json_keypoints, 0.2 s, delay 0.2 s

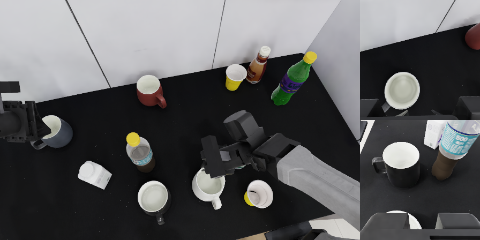R 286 -112 83, 11 75 -65, 99 -8 8, 7. L 500 306 152, 51 -33 -80, -37 -92 15, 36. Camera 152 1 749, 41 -12 -90, -28 -96 0
{"right": {"points": [272.3, -202.3, 161.5, 272.5, -111.2, 82.2, 299.1, -113.2, 84.4]}, "left": {"points": [439.4, 345.9, 247.1, 489.8, 280.4, 155.7, 510.5, 332.2, 147.4]}}

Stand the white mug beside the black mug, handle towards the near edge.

{"right": {"points": [272.4, -202.1, 160.8, 258.9, -110.1, 80.4, 312.5, -114.2, 84.8]}, "left": {"points": [439.4, 346.0, 247.2, 489.9, 280.6, 155.7, 510.5, 332.0, 147.5]}}
